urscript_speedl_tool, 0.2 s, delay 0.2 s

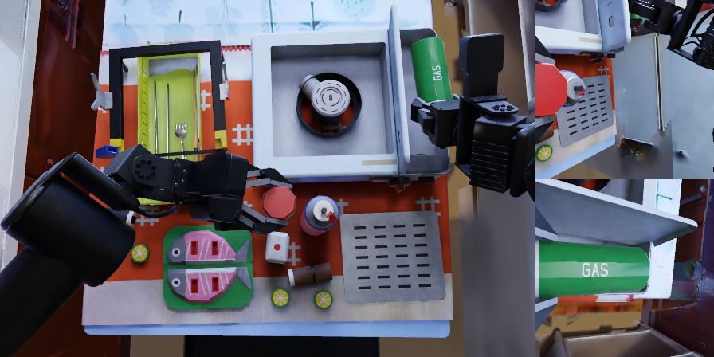R 261 710 255, -2 83 56, 100 -4 8, 52. L 2 637 83, 81 57 -9, -12 0 -99, 46. Camera 843, -2 98 19, 100 2 0

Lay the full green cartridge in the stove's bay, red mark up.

speedl(in_tool([-0.001, -0.003, 0.005, 0.02, -0.04, 0.07]), a=5) # right
rq_move(226) # right
speedl(in_tool([0.000, 0.000, 0.000, 0.00, 0.00, 0.00]), a=5) # left
rq_move(254) # left
